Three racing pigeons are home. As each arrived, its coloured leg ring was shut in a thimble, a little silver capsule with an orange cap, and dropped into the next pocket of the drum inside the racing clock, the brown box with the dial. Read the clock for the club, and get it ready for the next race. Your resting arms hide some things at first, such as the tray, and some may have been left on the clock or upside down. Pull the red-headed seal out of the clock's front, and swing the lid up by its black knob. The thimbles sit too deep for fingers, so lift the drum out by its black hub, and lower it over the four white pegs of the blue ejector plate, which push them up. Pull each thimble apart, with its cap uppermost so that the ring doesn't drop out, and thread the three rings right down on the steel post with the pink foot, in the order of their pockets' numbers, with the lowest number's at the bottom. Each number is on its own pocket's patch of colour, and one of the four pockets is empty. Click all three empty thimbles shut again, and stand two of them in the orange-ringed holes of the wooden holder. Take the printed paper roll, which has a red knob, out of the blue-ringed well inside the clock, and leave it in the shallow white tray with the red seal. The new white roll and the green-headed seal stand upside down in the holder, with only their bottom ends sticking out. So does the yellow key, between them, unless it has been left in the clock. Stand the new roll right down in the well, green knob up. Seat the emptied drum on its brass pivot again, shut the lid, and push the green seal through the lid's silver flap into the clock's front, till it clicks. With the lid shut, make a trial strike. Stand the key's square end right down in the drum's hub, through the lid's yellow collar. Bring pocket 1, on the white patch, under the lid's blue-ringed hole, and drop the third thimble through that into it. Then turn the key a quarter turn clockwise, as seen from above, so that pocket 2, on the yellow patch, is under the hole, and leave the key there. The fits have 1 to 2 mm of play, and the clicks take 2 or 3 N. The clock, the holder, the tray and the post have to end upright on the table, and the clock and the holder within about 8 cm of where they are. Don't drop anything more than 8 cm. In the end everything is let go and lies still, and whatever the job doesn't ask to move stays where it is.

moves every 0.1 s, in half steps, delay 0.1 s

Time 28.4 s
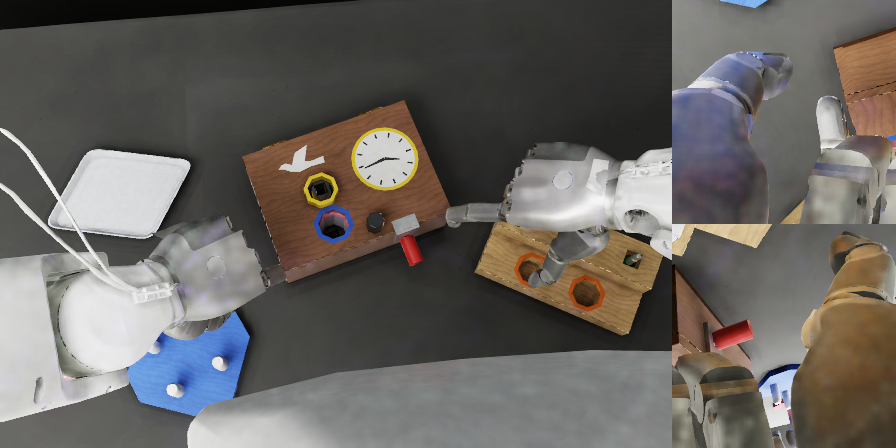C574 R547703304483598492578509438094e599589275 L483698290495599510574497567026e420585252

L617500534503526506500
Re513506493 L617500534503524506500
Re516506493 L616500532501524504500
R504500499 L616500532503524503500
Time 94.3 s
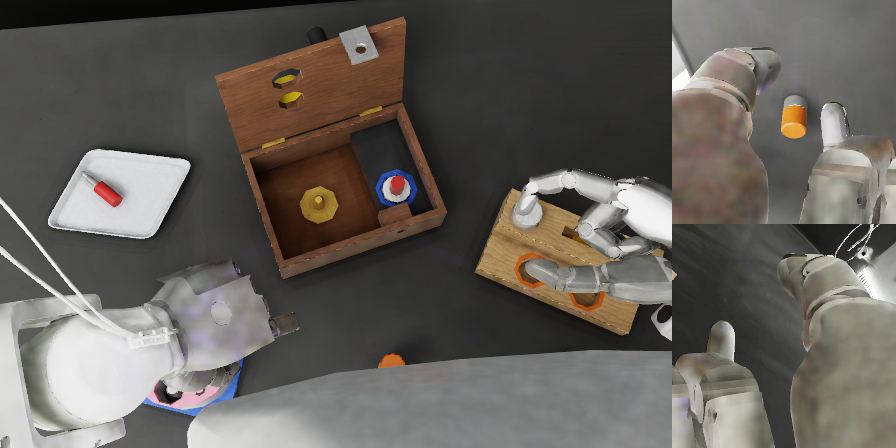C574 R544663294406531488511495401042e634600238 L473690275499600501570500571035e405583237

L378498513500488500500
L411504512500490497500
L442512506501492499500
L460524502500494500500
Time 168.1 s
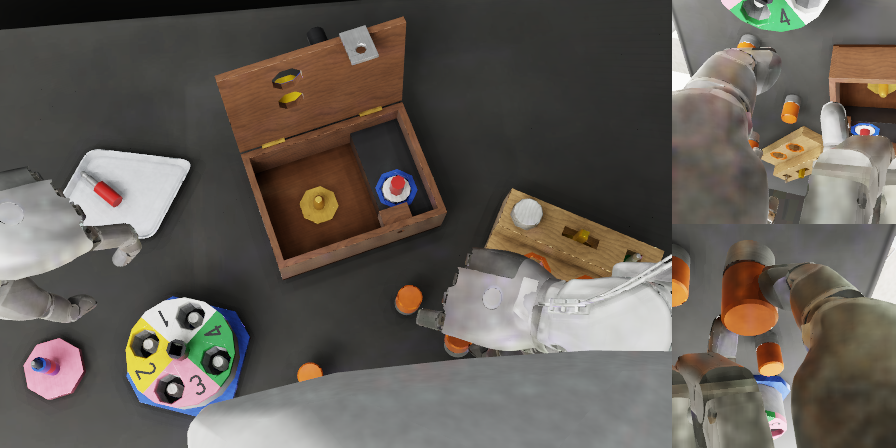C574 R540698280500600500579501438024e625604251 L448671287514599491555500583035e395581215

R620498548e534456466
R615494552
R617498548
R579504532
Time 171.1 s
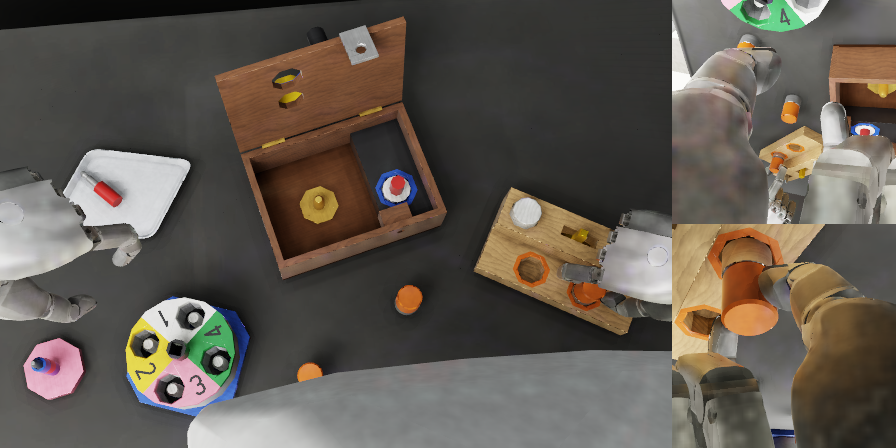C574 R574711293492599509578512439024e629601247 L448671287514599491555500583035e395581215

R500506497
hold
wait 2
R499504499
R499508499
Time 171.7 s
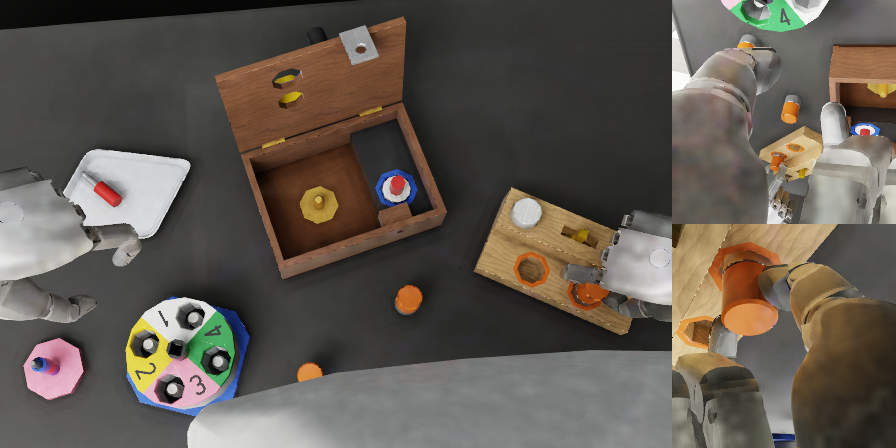C574 R574712293492599509578512439024e628601248 L448671287514599491555500583035e395581215

R499508499
R500508500
R500506500500502500515
R499502499500502500515
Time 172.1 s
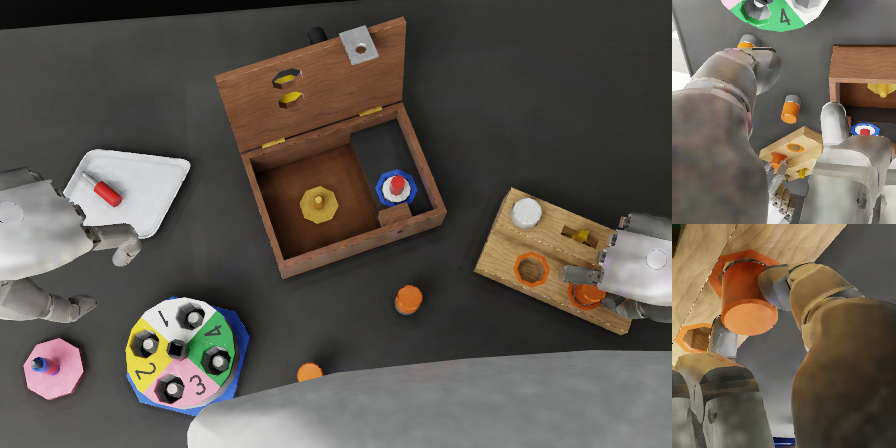C574 R574713293492599509578512438024e628602248 L448671287514599491555500583035e395581215

R499500499500500500512
hold
hold
hold
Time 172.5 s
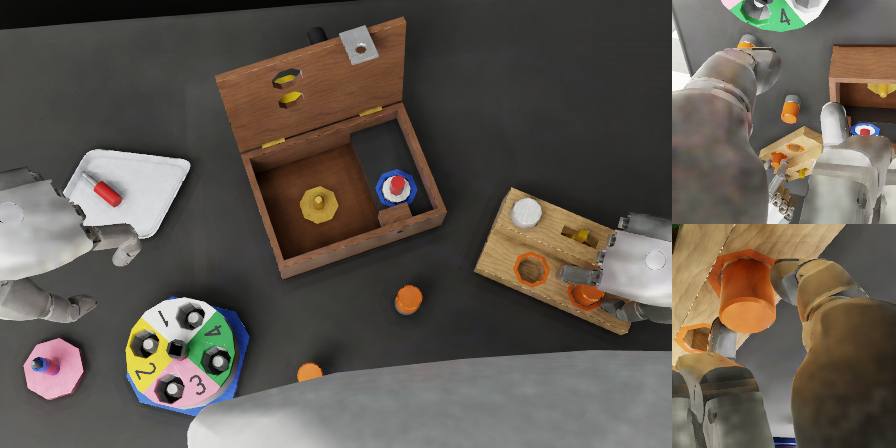C574 R573713293492599509578512438034e629601247 L448671287514599491555500583035e395581215

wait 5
R500486500
R500472500
R503458503
R501450501
R494454503
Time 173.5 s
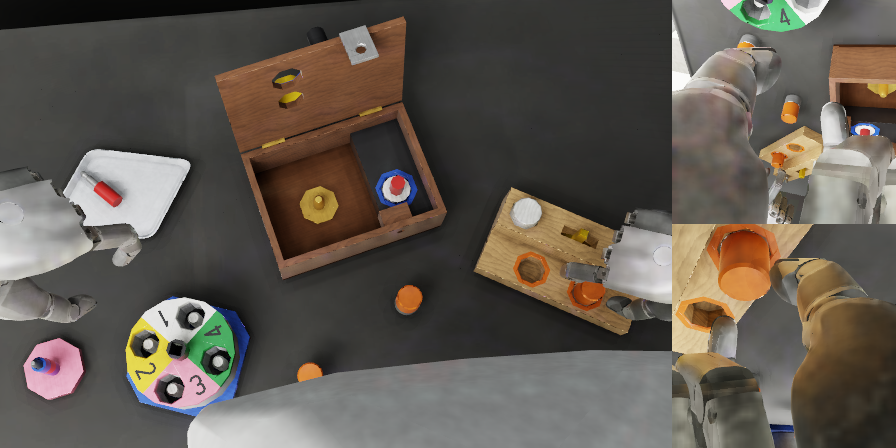C574 R573705293492599508578512438034e631598245 L448671287514599491555500583035e395581215

R489460503499500499500
R476468501
R467476501497502497500
R436488498e480494534
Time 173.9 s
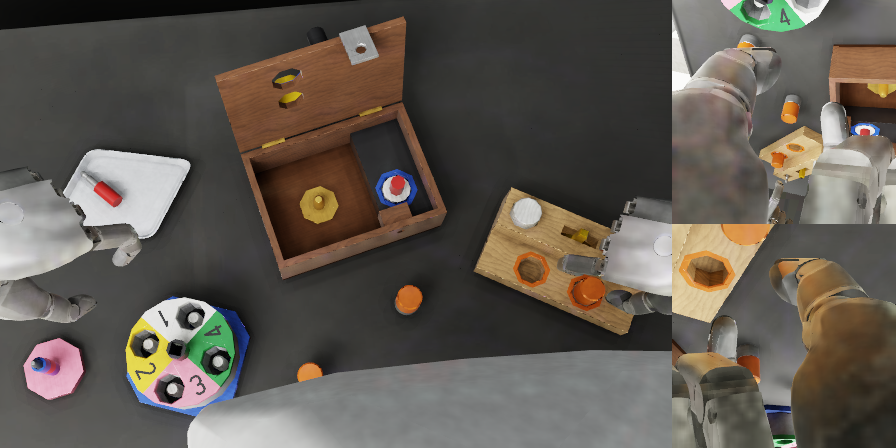C574 R569698292494600507578509438034e631595245 L448671287514599491555500583035e395581215

R405496498497500497500e465502556
R385496500496498496506
R378500496496498496506
R377500492496498496506
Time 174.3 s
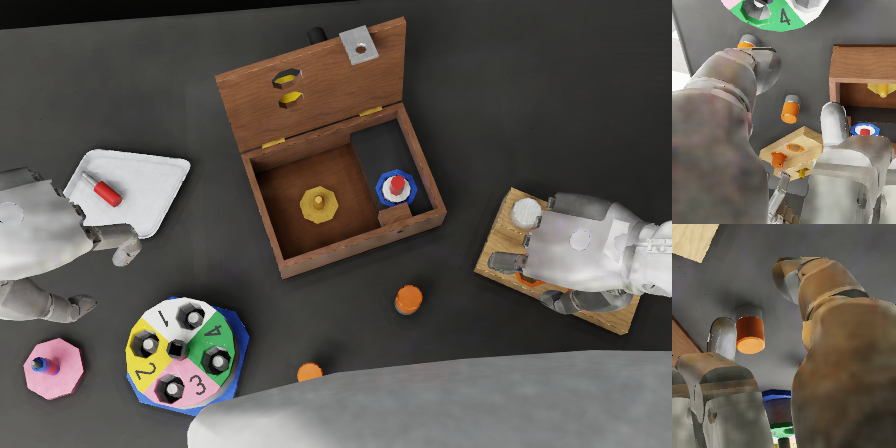C574 R546698292497600504578505438038e623597255 L448671287514599491555500583035e395581215

R377500492496500496500
R405514492494500497500
R435528494
R459538495497500497500
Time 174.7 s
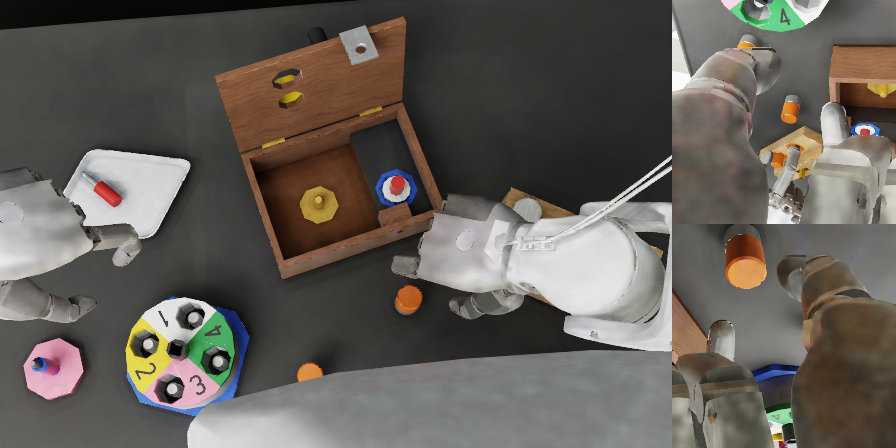C574 R524702291499600501578501437041e610603266 L448671287514599491555500583035e395581215

R473546495
R486526497
R494506497
R500500500
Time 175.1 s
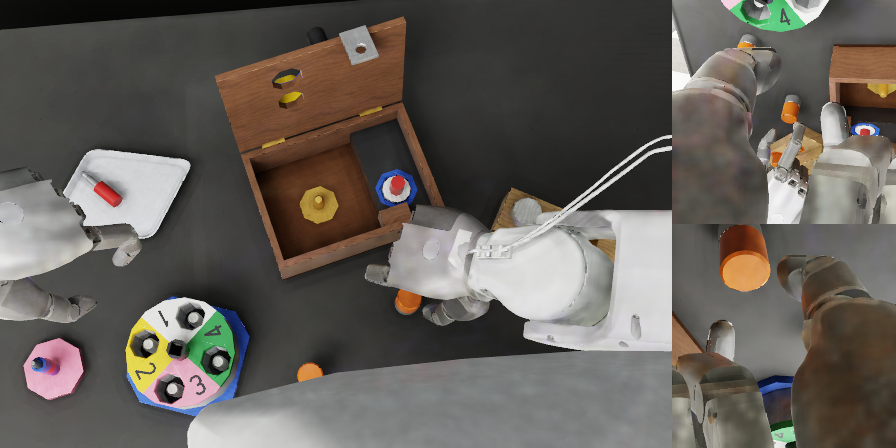C574 R522706291500600500578500438041e605607268 L448671287514599491555500583035e395581215

hold
R503516503
R504532504
R503536500
R501534499
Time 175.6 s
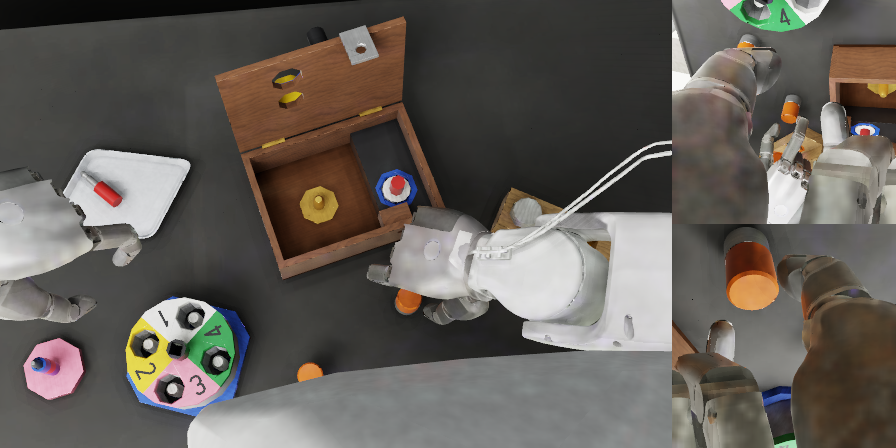C574 R523713291500600501578500437041e603609268 L448671287514599491555500583035e395581215

R500520497
R497504497
R499500501500498500460
R500500500500498500460
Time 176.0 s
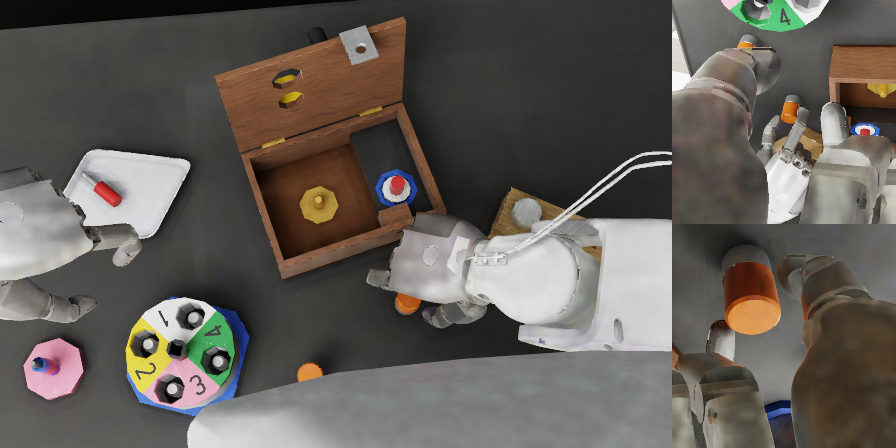C574 R523714291500600500578500438025e602611268 L448671287514599491555500583035e395581215

R500500500500500500478
R500500500500500500478
R500500500500500500478
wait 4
R500488500
R500476500
R503466503
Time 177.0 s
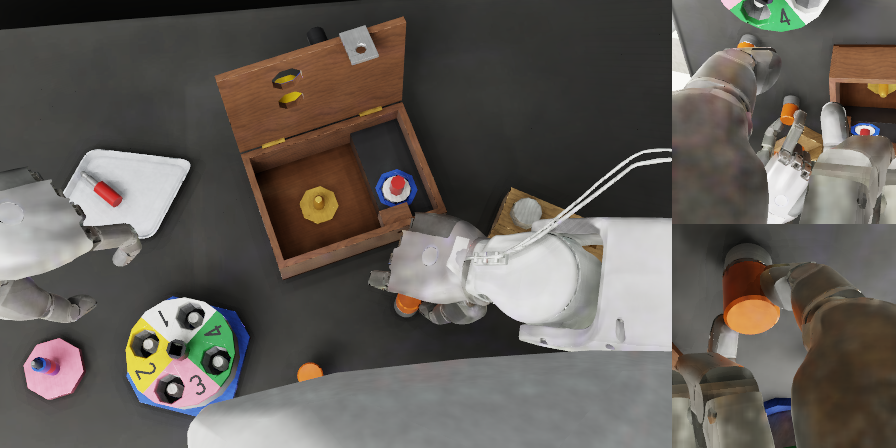C574 R523712291500600500579500438025e604609268 L448671287514599491555500583035e395581215

R503458503
R511452506
R518450507
R535458513503502503490
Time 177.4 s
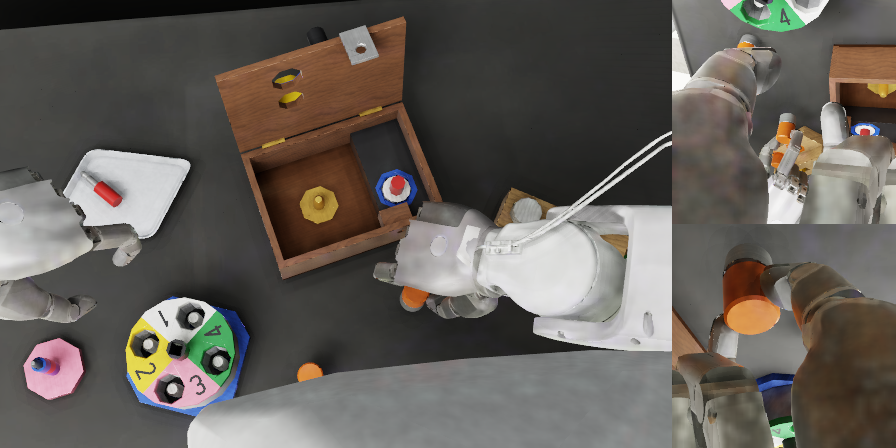C574 R525702291500600500579500438025e609603266 L448671287514599491555500583035e395581215

R549466516
R582484523503500503490
R606496531504500507490
R606500528503502506490
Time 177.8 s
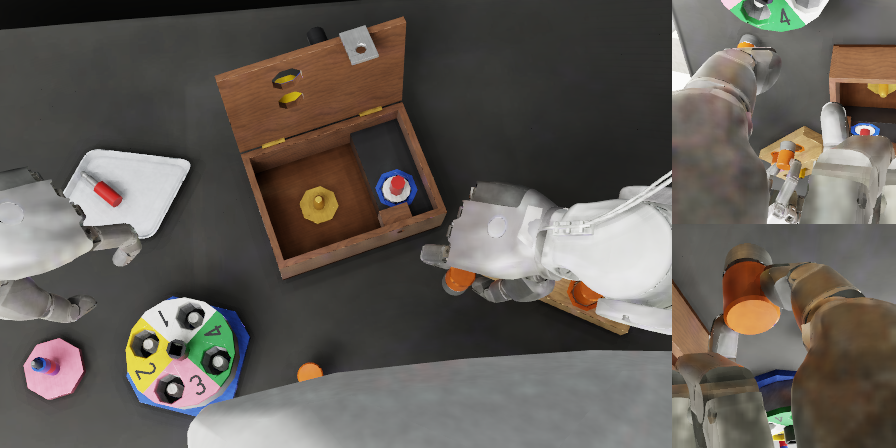C574 R541698296496600503579505438025e618598260 L448671287514599491555500583035e395581215

R596500526503502503490
R566504519
R538512510503500503490
R523520506
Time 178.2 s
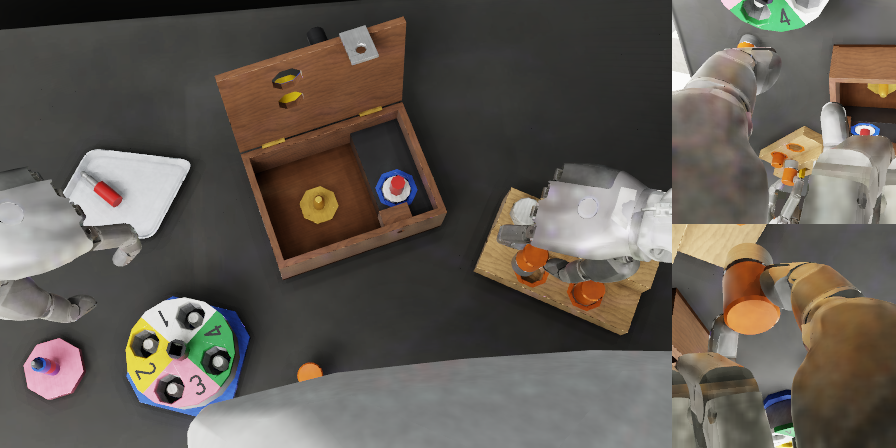C574 R556699300494600505578508438025e624597255 L448671287514599491555500583035e395581215

R520526503
R508532500
R501538499
R499522499
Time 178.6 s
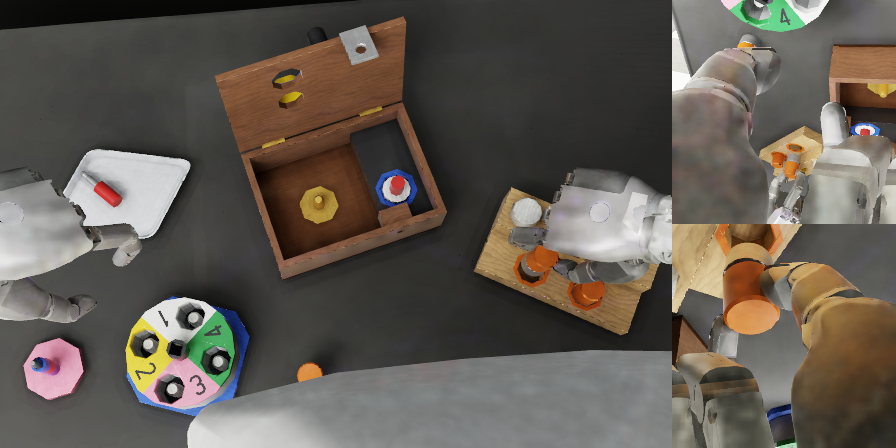C574 R558706300494600505578508438025e623599255 L448671287514599491555500583035e395581215

R499506499
hold
hold
R503504500
R506510500
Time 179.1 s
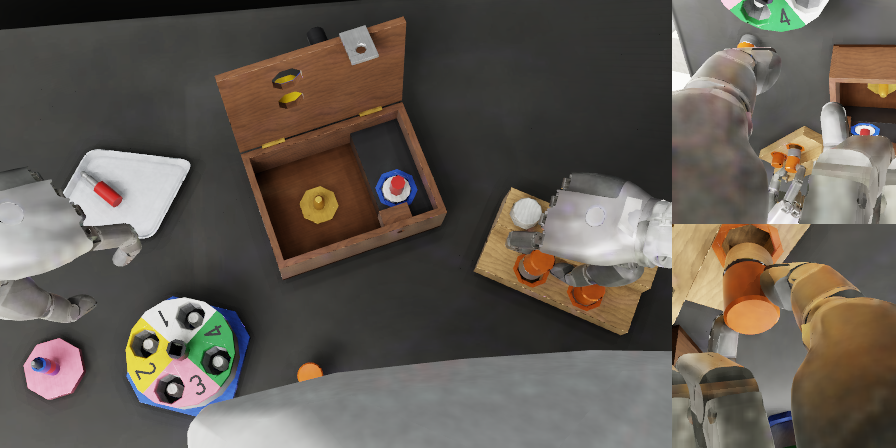C574 R559707300494600505578508438025e622600256 L448671287514599491555500583035e395581215

R503506500
hold
R500504500
R500508500
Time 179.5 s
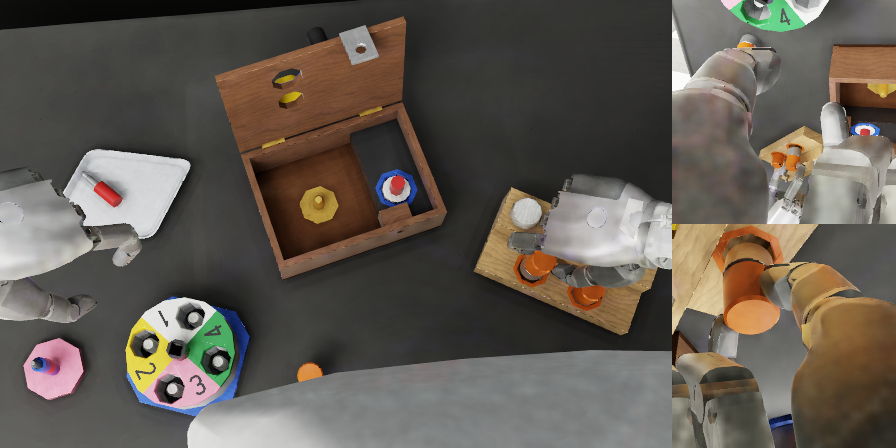C574 R559708300494600505578508438025e622601256 L448671287514599491555500583035e395581215

R500508500
R500508500
R500510500
R500510500
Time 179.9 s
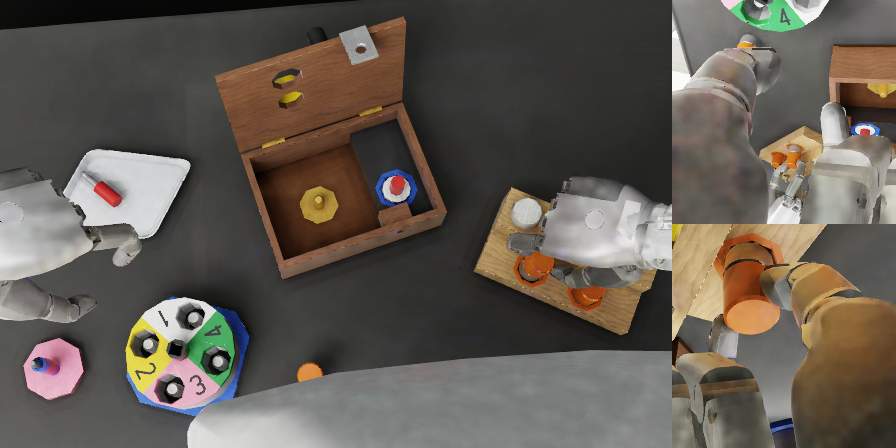C574 R559710300494600505578508438025e621602257 L448671287514599491555500583035e395581215

R500514500
R499518499
R500512500500500500514
R500504500500500500514
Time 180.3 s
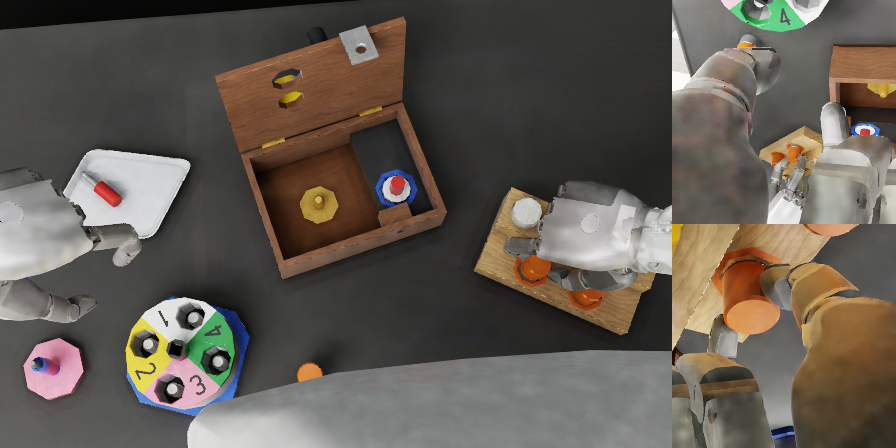C574 R559713300494600505578508438025e620603257 L448671287514599491555500583035e395581215

R500500500500500500511
hold
hold
hold
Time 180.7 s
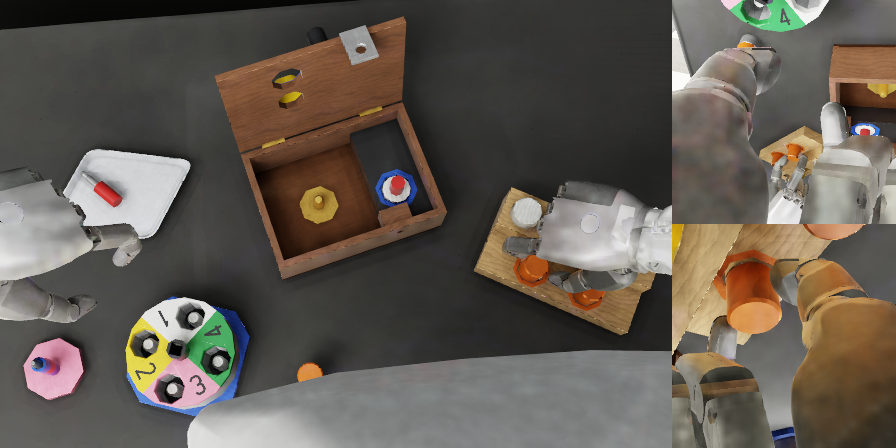C574 R559713300494600505578508438034e620603257 L448671287514599491555500583035e396581217

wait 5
R500486500 L528504514501500499500
R500470500 L556508529501502496500
R501456504 L584512540501504493500
R501450504 L603516551504504493500
R501452507501508501500 L611518553504506493495
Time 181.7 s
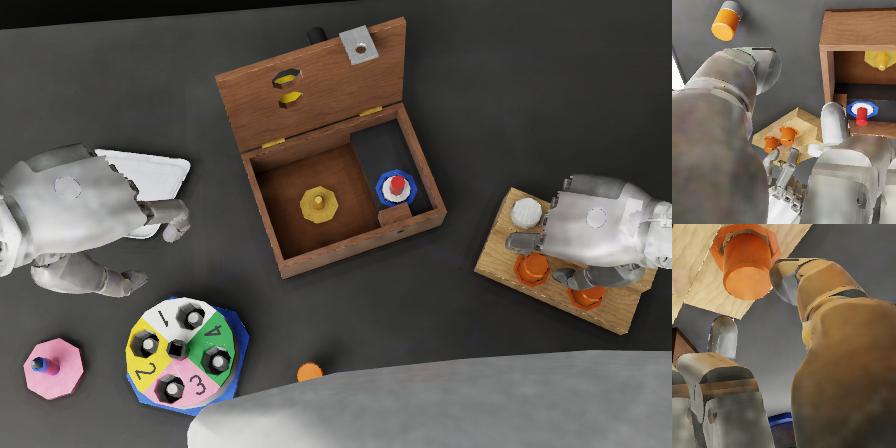C574 R559704300494600505578508439034e623599255 L464674296519598493556495583035e401582230

R501458510500514503500 L614518554503506492495
R501468516496534504500 L615518552503504492500
R498476521494552506500 L614520551503504492500
R497488520494558506505 L614520551506506492500
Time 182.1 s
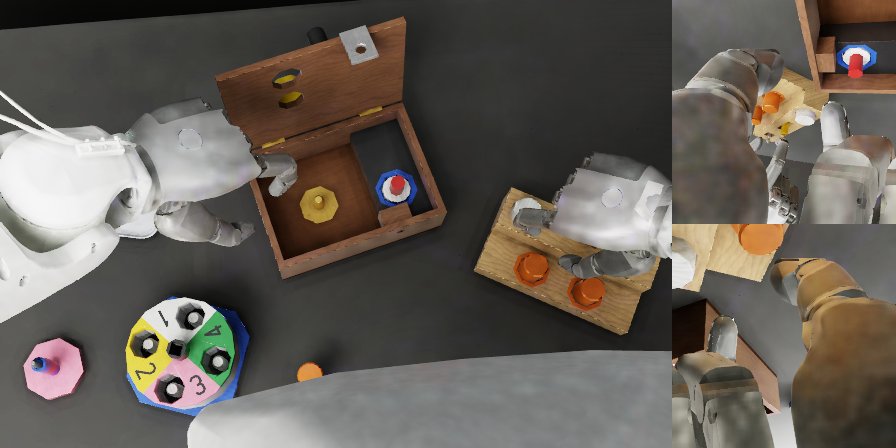C574 R558697304491600504560509421034e627597252 L489677308525597495558489581033e415588248

R497498520494560506505 L617518551506506492500
R497502520493560507505 L613530549503504492494
R497502520493560507500 L610542546503504492494
R496502518494560506500 L579574529503506492500
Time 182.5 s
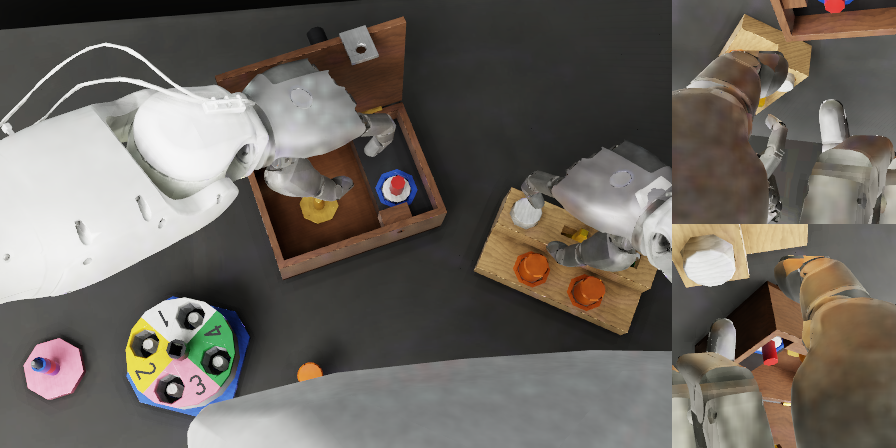C574 R558696309488599505517506402039e627599251 L512684320530595498559483579026e432598259

R494502517496560507500 L551602515501506493500
R494508517494558508505 L530590505
R508514526490552513505 L521566499500502497500
R496510510496532501500 L510534499
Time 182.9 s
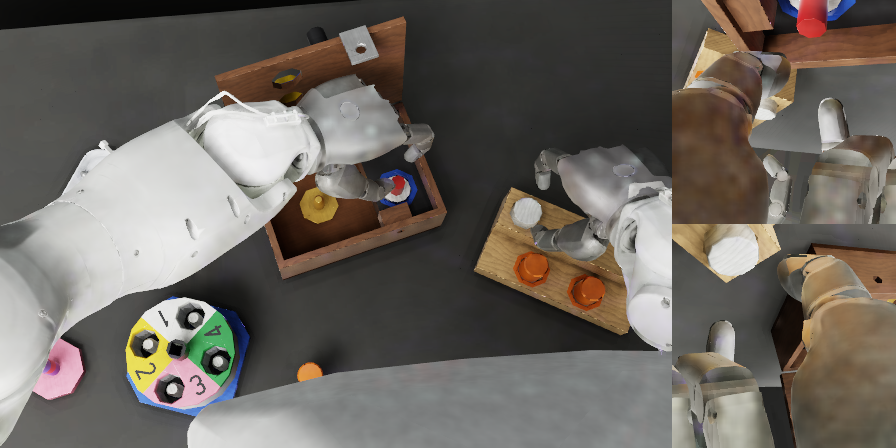C574 R556699311480598502473497404043e616597260 L519702323534594499561480577026e446612261

R486516508503524494500e326372654 L506508494
R514516534509530489500e342410616
R532504544510522487500e403450558
R498492518506500497500
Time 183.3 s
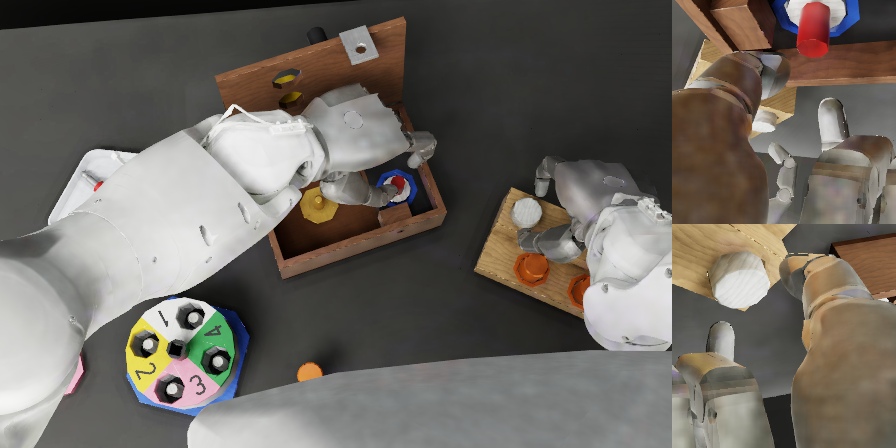C574 R556703314484599507459500409043e601588273 L519703323534594498561480577026e448614260

hold
hold
hold
L500516500
L500532500
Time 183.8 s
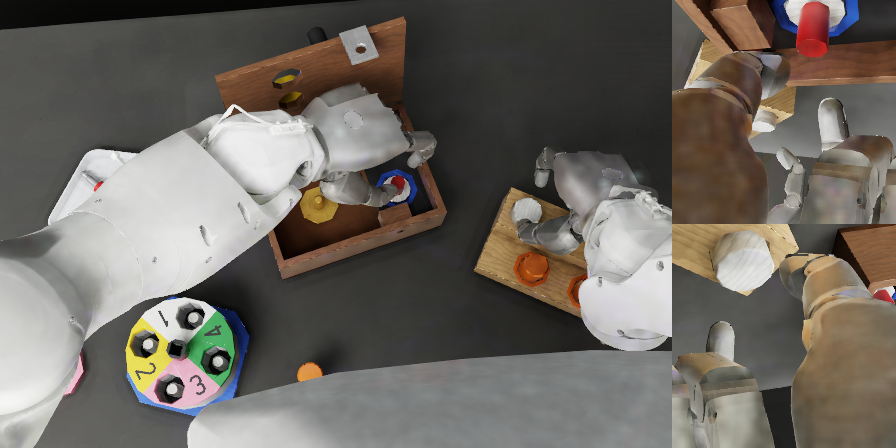C574 R556703314484598507459500409043e599587274 L519704323534594499560479577026e449615260

L503528494
L504518496
L501512499
L503510497
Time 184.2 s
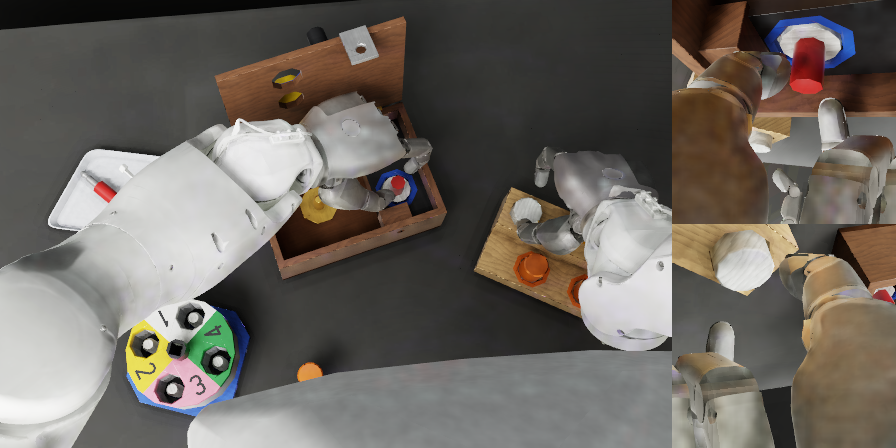C574 R556703314484598507459500409043e599587274 L519709323534594499560479577026e452619259

L501510499
L501508499
L503504500
hold
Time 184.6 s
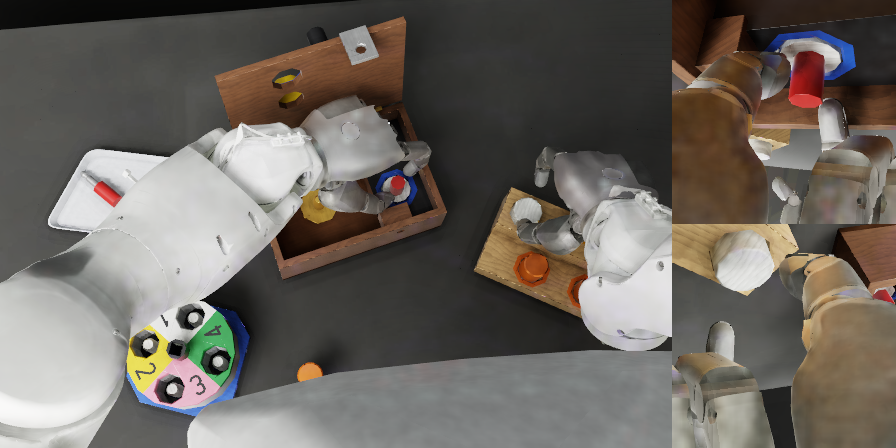C574 R556703314484598507459500409043e599587274 L519710323534594499560479577026e453620258

L503500497500500500474
L503500497500500500474
L500500500500500500487
L500500500500500500487
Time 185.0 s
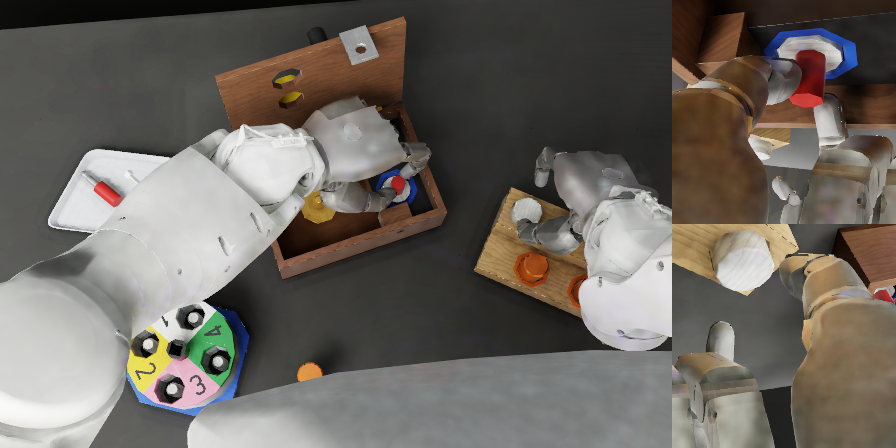C574 R556703314484598507459500409043e599587274 L519710323534594499560479577015e453620258

L499500499500500500487
hold
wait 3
L500490500
L500478500
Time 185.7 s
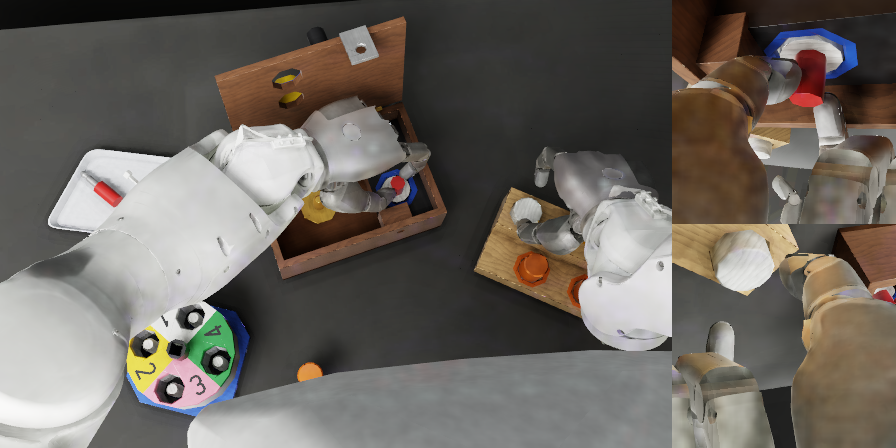C574 R556703314484598507459500409043e599587274 L519709322534594498560480577015e452618259

L500472503
L501470504
L500472503
L499472501
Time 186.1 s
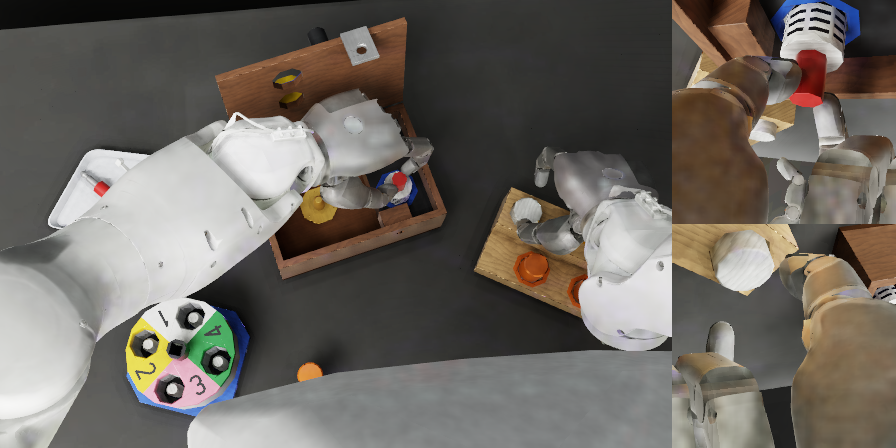C574 R556703314484598507459500409043e599587274 L519704322534594498560480577015e447614260

L497448494
L496428487
L466444480501496501490
L442466470500492500490
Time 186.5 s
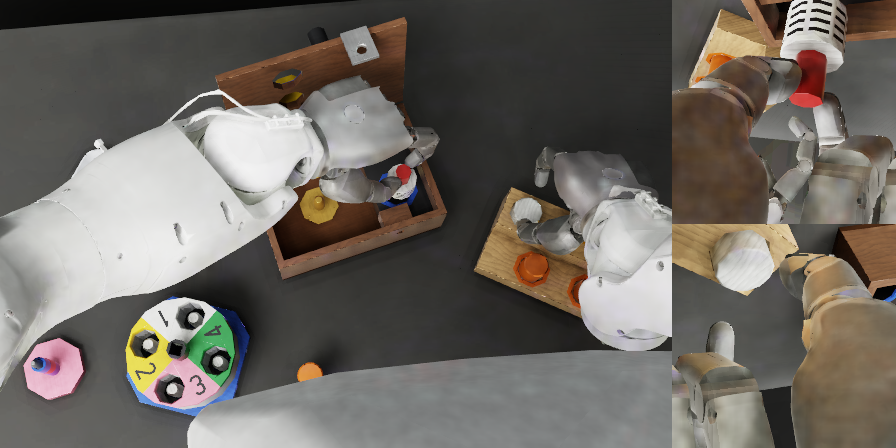C574 R556703314484598507459500409043e599587274 L515691318534594499559479578015e435604258

L411478461500486500490
L393482454500484500490
L383492466500480500490
L379500479500478500490
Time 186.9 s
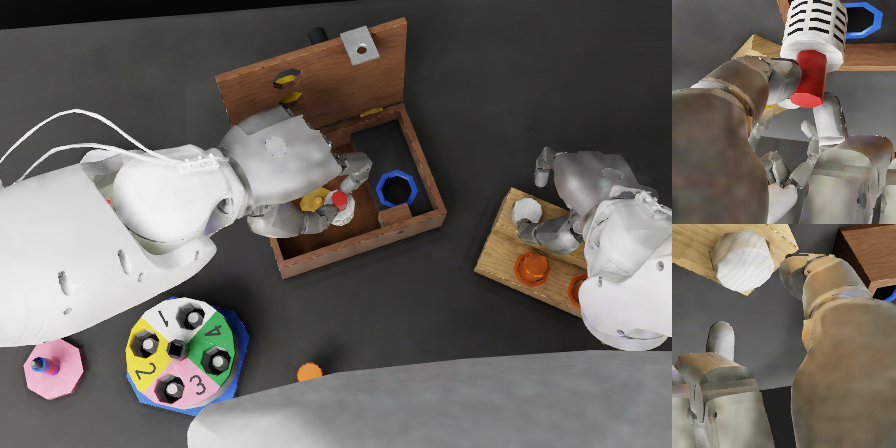C574 R556703314484598507459500409044e599587274 L496689310534594503550479584015e420598251

L377506492499478501490
L376508502499476501490
L380512514500474500490
L382514528500474500490
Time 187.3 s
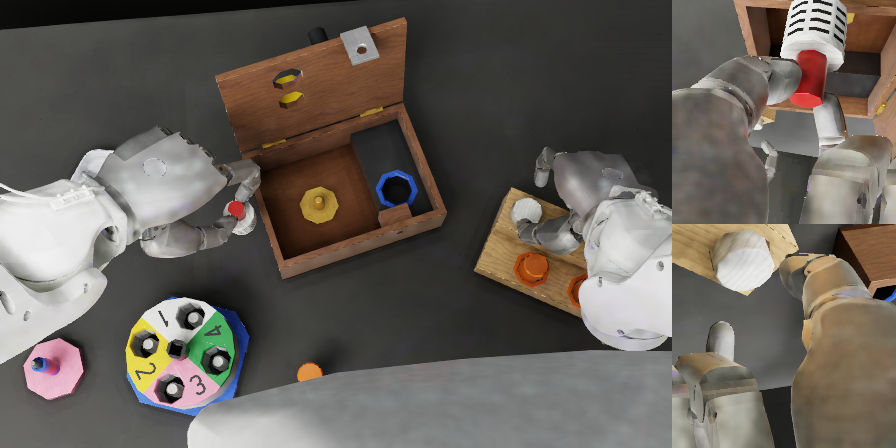C574 R556703314484598507459500409044e599587274 L466691311532594509532480593015e409596241

L389516541499474501490e493502490
L393518551499474501490
L426520542500482500490
L454524528500488500490
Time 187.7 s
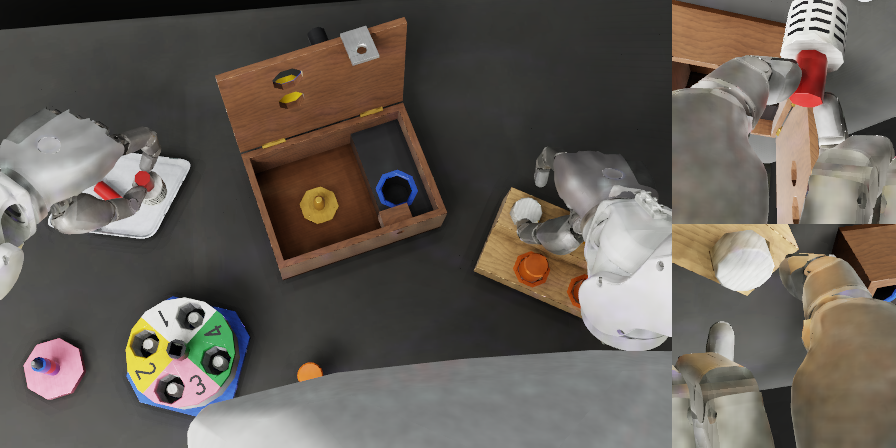C574 R556703314484598507459500409044e599587274 L447694320530595513517481597015e408598239

L481534515
L497544508
L504526501
L504506499
